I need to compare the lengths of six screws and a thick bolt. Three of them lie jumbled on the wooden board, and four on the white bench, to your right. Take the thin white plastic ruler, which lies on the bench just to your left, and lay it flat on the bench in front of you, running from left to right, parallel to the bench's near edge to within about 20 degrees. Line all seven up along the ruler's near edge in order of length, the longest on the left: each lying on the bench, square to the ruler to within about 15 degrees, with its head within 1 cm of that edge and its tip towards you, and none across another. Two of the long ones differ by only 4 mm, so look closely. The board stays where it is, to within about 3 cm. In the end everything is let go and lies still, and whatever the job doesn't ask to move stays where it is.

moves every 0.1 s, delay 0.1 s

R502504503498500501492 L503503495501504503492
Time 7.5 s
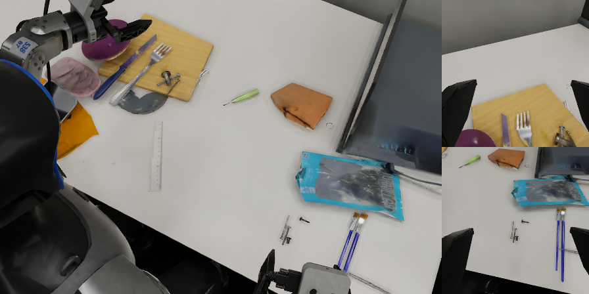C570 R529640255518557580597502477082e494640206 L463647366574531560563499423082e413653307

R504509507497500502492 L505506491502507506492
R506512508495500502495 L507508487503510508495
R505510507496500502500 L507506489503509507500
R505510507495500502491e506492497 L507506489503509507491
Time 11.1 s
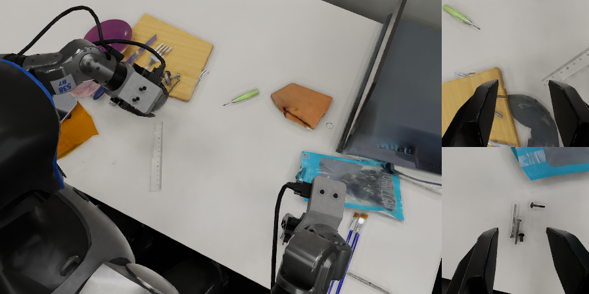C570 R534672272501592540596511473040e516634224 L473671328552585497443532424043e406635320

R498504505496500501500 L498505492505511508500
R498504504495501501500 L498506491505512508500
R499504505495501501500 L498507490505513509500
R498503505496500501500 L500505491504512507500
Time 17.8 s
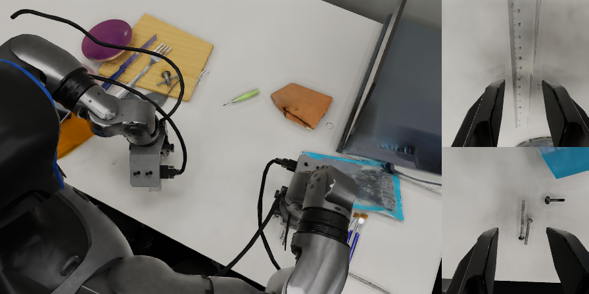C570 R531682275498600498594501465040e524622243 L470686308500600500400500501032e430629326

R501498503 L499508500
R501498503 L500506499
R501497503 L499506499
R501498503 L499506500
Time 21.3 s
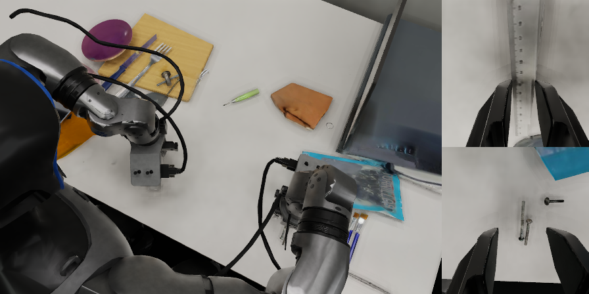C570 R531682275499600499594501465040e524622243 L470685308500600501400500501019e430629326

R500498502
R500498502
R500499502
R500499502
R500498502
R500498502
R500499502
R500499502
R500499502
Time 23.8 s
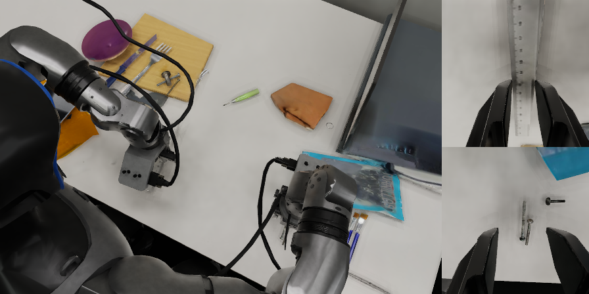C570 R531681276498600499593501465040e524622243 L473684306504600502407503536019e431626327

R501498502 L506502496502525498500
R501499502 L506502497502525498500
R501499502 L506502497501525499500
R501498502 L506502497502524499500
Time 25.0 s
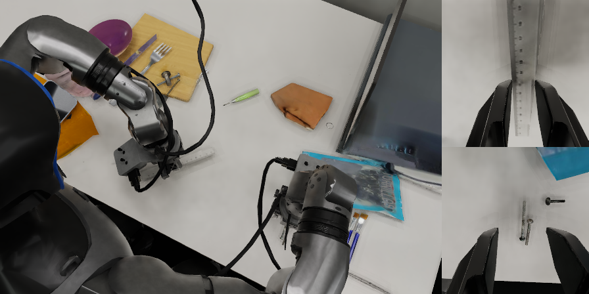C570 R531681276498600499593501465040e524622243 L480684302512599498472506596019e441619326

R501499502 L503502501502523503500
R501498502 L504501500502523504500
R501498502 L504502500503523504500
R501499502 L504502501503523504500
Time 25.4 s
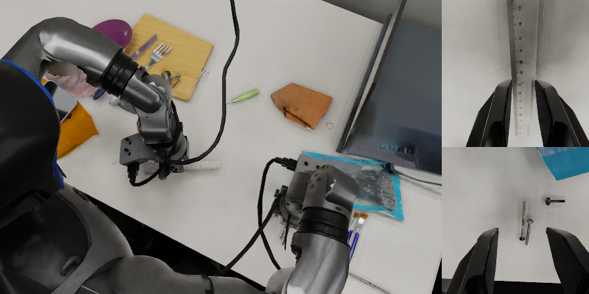C570 R531681276498600499593501465040e524622243 L482684300509599495501504600019e447617323

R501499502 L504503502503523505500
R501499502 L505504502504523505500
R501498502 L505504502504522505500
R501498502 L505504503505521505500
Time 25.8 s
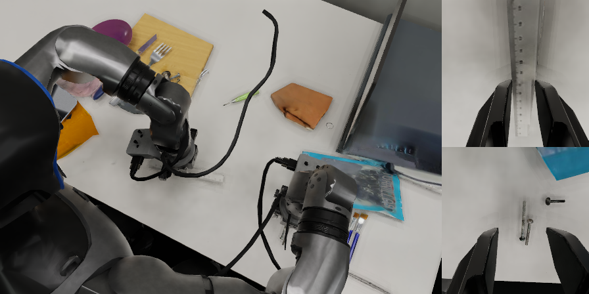C570 R531681276498600499593501465040e524622243 L484685299503600495530503595019e453616319

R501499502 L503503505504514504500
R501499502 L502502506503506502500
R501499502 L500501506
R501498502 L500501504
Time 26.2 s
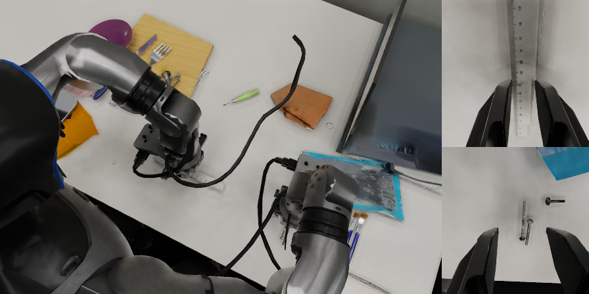C570 R531681276498600499593501465040e524622243 L485686299500600498545502590019e457615316

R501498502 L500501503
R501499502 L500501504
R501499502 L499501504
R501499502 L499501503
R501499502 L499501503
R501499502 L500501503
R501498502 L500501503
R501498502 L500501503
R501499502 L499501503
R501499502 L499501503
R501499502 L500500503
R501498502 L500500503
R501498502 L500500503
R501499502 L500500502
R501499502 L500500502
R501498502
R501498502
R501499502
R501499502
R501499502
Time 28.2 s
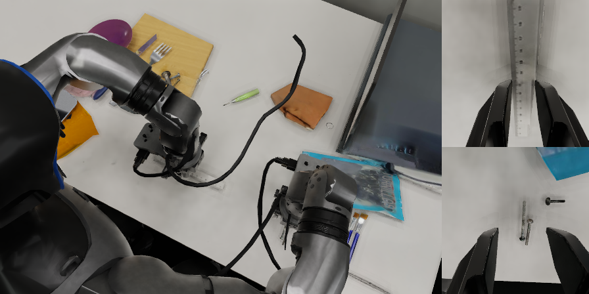C570 R531681276498600499593501465040e524622243 L485686299499600499544501590019e457615316

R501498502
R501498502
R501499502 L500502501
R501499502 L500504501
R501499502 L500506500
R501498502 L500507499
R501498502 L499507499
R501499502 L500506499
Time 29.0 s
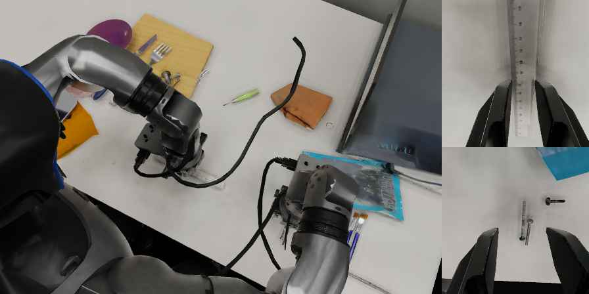C570 R531681276498600499593501465040e524622243 L485687300499600500544501590019e457616316

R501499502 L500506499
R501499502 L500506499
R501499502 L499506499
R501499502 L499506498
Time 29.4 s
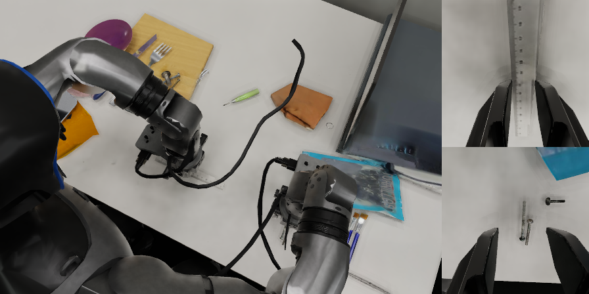C570 R531681276498600499593501465040e524622243 L485689300499600500544500590019e458617316

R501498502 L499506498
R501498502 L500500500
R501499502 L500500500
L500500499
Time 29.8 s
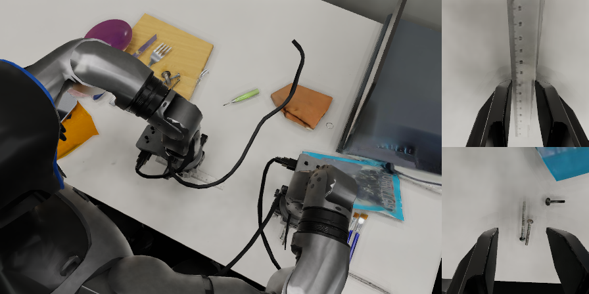C570 R531681276498600499593501464040e524622243 L485689300499600500544501590019e458617315

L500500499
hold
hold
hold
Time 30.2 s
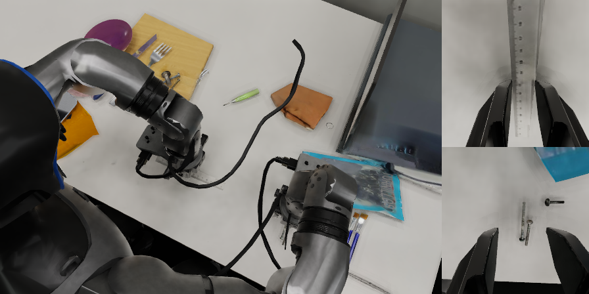C570 R531681276498600499593501465040e524622243 L485689300499600499544501590019e458617315

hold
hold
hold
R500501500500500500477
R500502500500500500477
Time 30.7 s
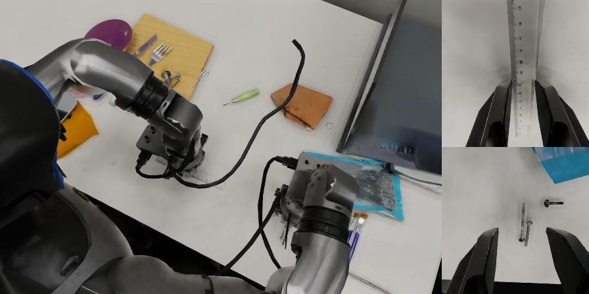C570 R531681276499600500594501465035e524622243 L485689300499600499544501590019e458617315

R500504500500500500487
R501504500
R501505499
R500504498
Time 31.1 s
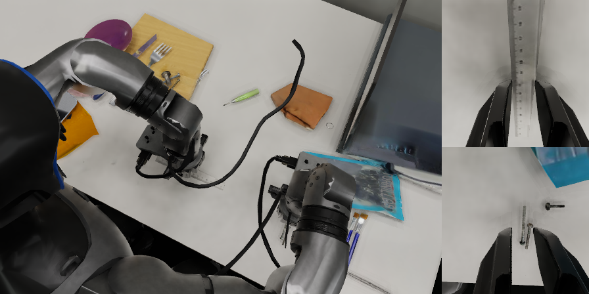C570 R531682277499600500594501465018e524622244 L485689300499600499544501590019e458617315

R500505498
R500506498
R500507497
R500507497
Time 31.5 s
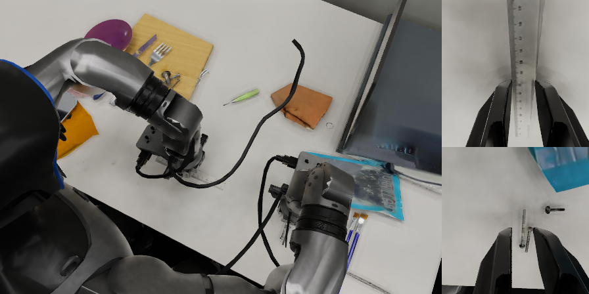C570 R531683277499600501594501465018e524623244 L485689300499600499544501590019e458617315

R500506497e501497501
R500506497e501497501
R500505497
R498505498
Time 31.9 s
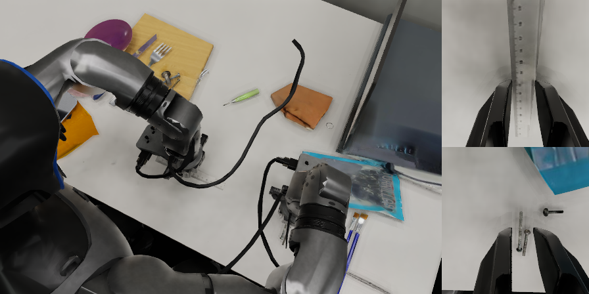C570 R532684277500600500594500465018e524622244 L485689300499600499544501590019e458617315

R499505499
R500505499
R501506499
R501504498
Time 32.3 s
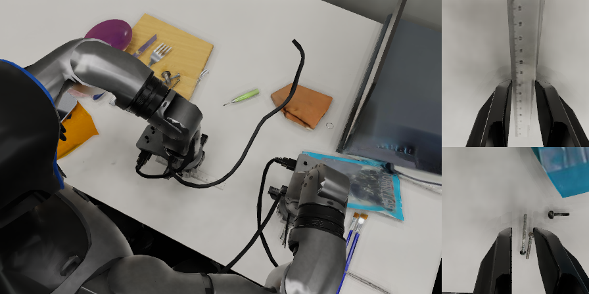C570 R531685277498600500594502465018e524623245 L485689300499600499544501590019e458617315

R500504498
R500504498
R500506498
R500507497
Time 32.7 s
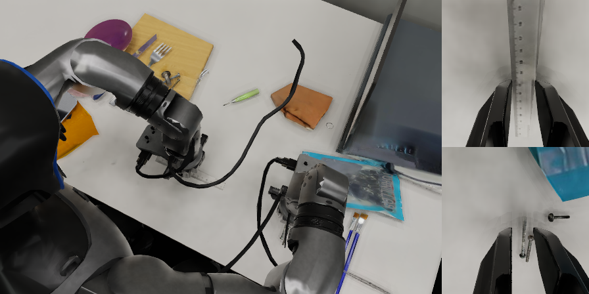C570 R532686277499600501594501465018e524623245 L485689300499600499544501590019e458617315

R500507496
R500506496
R500506496
R500506497
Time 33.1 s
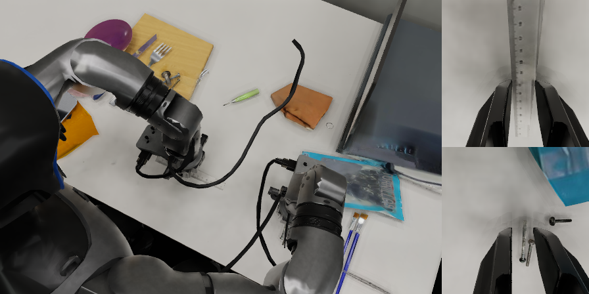C570 R532687277499600501594501465018e524624245 L485689300499600499544501590019e458617315

R499505497
R499506496
R499506496
R500506496
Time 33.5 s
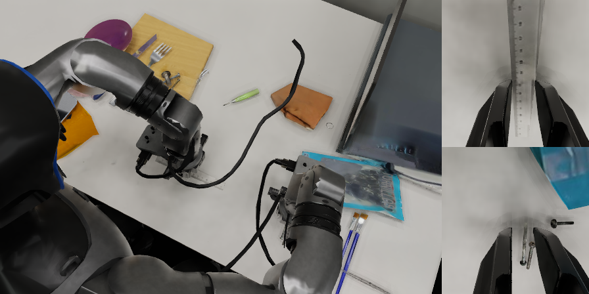C570 R532688277499600501594501465018e524624245 L485689300499600499544501590019e458617315

R500506496
R500506496
R499506496
R500500500500500500500
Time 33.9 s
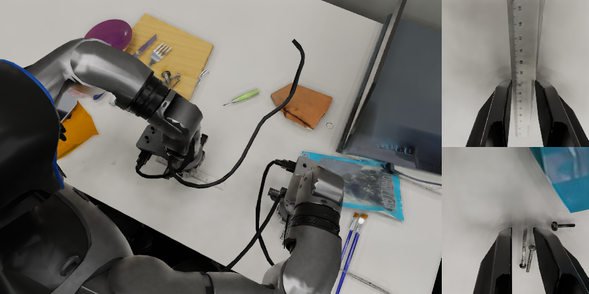C570 R532689277499600501594501465018e523624246 L485689300499600499544501590019e458617315

hold
R500500499
hold
L500500500501500500504
R500502499
R500502499500500500494 L500500500500500500514
R501501499500500500494 L499500499499500500509
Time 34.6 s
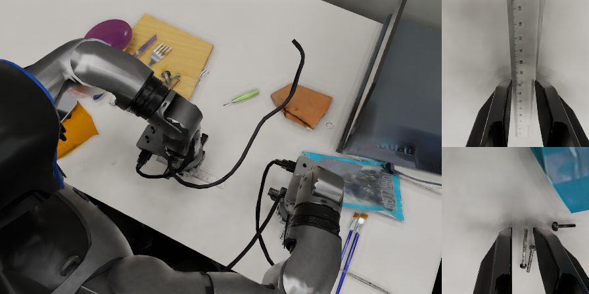C570 R532689278498600501594502465016e523624246 L485689300500600500544500590021e458617315

R501501498499500499491 L499500499500500500505
R501502498499500499493
R501502498499500499495
R499502498
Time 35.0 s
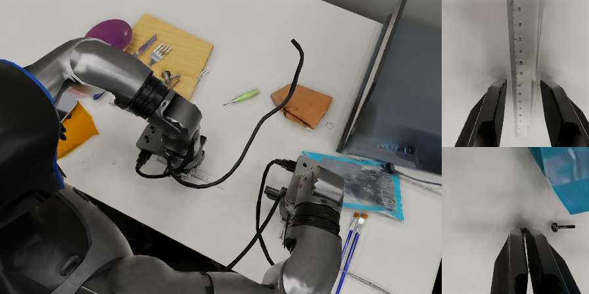C570 R532689278499600501594502465003e523624246 L485689301500600500544500590029e458617316

R500501498
R500501498
R500502498
R500496498 L500495500
R500491498 L500491500
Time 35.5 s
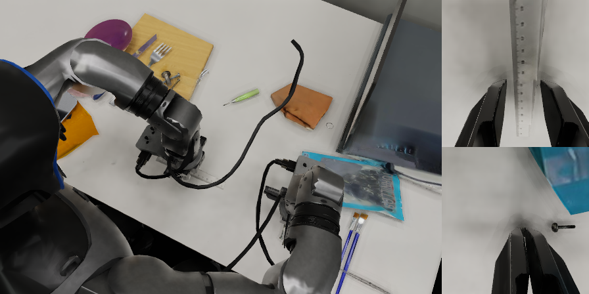C570 R532689278499600501594501465003e523624245 L485689300500600500544500590029e458617316

R498482499 L500482500
R498476501 L501476501
R497482501 L500482501
R497491500 L500492500
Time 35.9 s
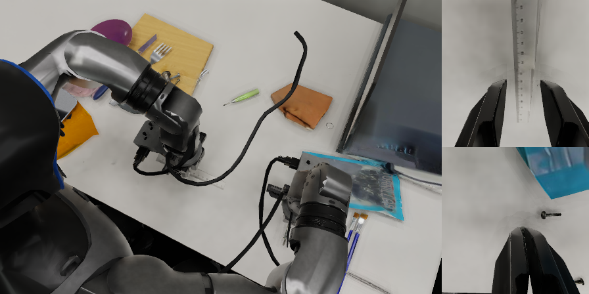C570 R533684277500600500594500465003e524622245 L485684300500600500544500590029e457614316

R496498500 L500498500
R498499500 L501498501
L501498501
L501499502
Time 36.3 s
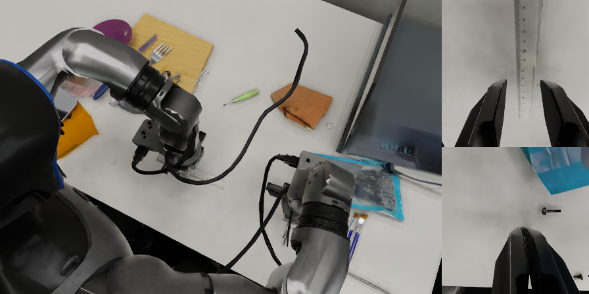C570 R532682277499600501594501465003e524621245 L485682300499600499544501590029e457613316

L501499502
L501499502
L501499502
L501499502
L502499502
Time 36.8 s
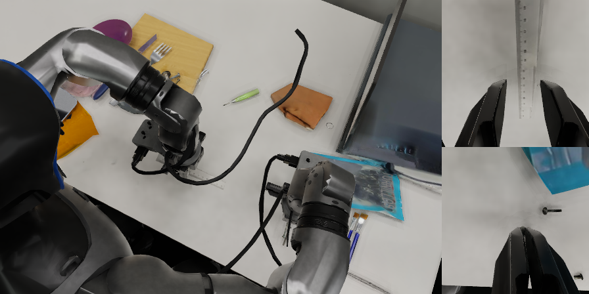C570 R532682277499600501594501465003e524621244 L485682300499600499544501590029e457613316

L501499502
L501499502
L501499502
L502499502
L501499502
L501499502
L501499502
L501499502
L501499502
L502499502
L501499502
L501499502
L501499502
L502499502
R495497502500493500500 L500497506500496500500
R490494503500486500500 L498495511500492500500
R491494503500485499500 L497495510500492500500
R492493503499484498500 L497495511500492499504
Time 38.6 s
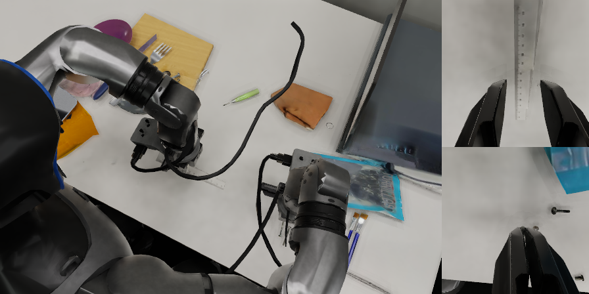C570 R529681278498600501596503473002e524621244 L484682301499600499540502592029e456612317

R491493504499482498500 L497494511500491499500
R492494503499484498500 L498495510500492499500
R491497503500483498500e502489504 L499495509500492499500
R489498504500481498500e502488505 L500495511500491498500
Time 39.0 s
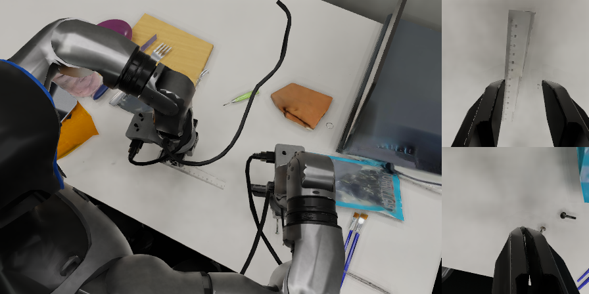C570 R526679279498600501600502492002e525619245 L482681305499600499531502595032e453612320

R491500503499484499500 L500495511500492498500
R488503502499484500500 L500495510500492498506
R488501504499482499500 L500495511501491498506
R490500506500484498500 L500495510501492499500
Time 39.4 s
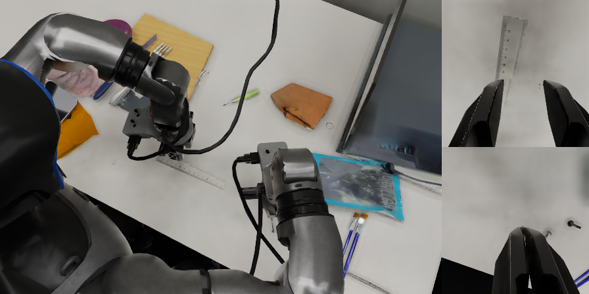C570 R523679280498600500600502508002e525616246 L482680307500600498523502597034e451611321

R490500506500483498500 L500496511500492499500
R489500505500481499500e500491508 L499498513501490498500
R491500505501484499500e500490507 L499498512501491499500
R490501504500483499500 L498499511500491499500
